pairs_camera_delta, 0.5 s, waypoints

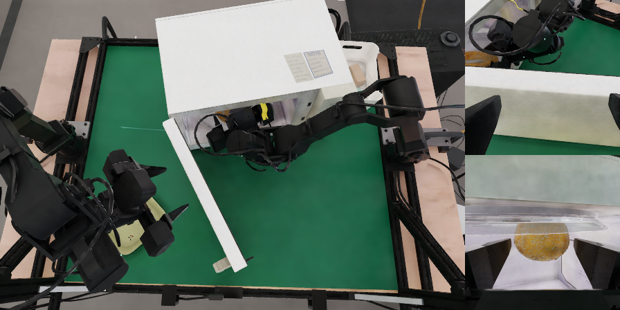R -12 -118 892, -49 -64 59, -85 49 -17, 75. L -113 64 607, 69 -23 69, 55 79 -29, 79. Camera 886, -1 -33 -94

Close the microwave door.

R: position x=+41 y=+59 z=-30 rotation rx=-0.1 ry=+0.0 rz=-1.1 grip=+1 | L: position x=+0 y=+0 z=+0 rotation rx=-0.1 ry=+0.0 rz=+0.1 grip=+1
